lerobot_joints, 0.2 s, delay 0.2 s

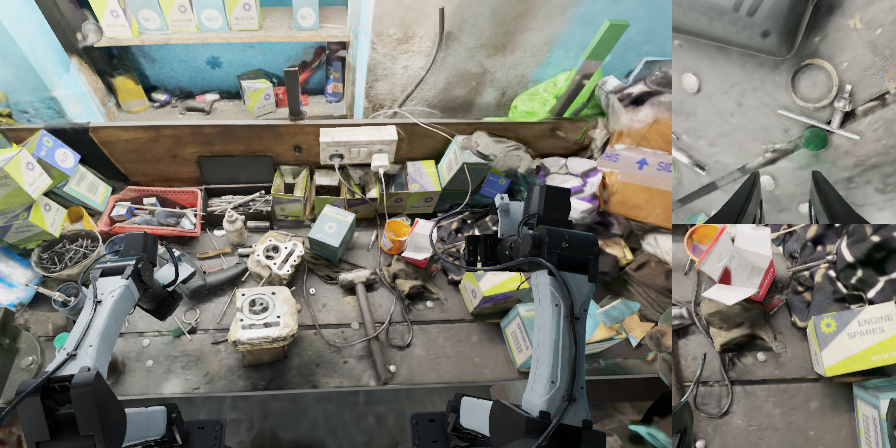R joints -13 77 98 -83 -7 -10, 276 -352 306, 49 1 -87, -1 -100 -1, 98. L joints 6 80 61 -61 -4 38, 266 349 115, 17 8 -98, -52 -84 -16, 25. Camera -98 -24 965, 57 -3 -82, -3 -100 1
{"right_j1.pos": -12.8, "right_j2.pos": 76.7, "right_j3.pos": 97.9, "right_j4.pos": -83.0, "right_j5.pos": -6.7, "right_j6.pos": -10.3, "right_grip.pos": 100, "left_j1.pos": 5.8, "left_j2.pos": 79.9, "left_j3.pos": 60.8, "left_j4.pos": -60.7, "left_j5.pos": -3.7, "left_j6.pos": 38.3, "left_grip.pos": 25}

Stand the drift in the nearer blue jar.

{"right_j1.pos": -12.8, "right_j2.pos": 76.7, "right_j3.pos": 97.9, "right_j4.pos": -83.0, "right_j5.pos": -6.7, "right_j6.pos": -10.3, "right_grip.pos": 100, "left_j1.pos": -0.7, "left_j2.pos": 64.5, "left_j3.pos": 42.6, "left_j4.pos": -45.5, "left_j5.pos": 6.1, "left_j6.pos": 20.1, "left_grip.pos": 27}
